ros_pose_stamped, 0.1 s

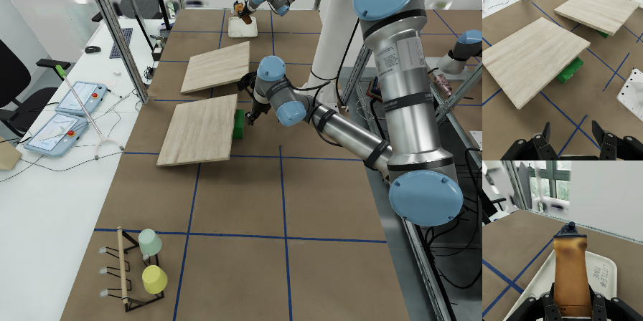R 424 -838 106, 34 -65 -68, -89 -47 0, 55. L 334 416 292, 7 -32 -95, -73 -66 16, 74. Camera 374 1121 1000, 3 -57 -82, -100 -3 -1
right_pose: {position: {x: 0.4239, y: -0.8385, z: 0.1063}, orientation: {x: 0.786, y: -0.474, z: 0.340, w: 0.207}}
right_gripper: {position: 0.0552}
left_pose: {position: {x: 0.3344, y: 0.4161, z: 0.2924}, orientation: {x: 0.906, y: -0.390, z: 0.098, w: 0.133}}
left_gripper: {position: 0.0741}

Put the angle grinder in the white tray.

right_pose: {position: {x: 0.4219, y: -0.8430, z: 0.1046}, orientation: {x: 0.783, y: -0.478, z: 0.339, w: 0.210}}
right_gripper: {position: 0.0145}
left_gripper: {position: 0.0745}
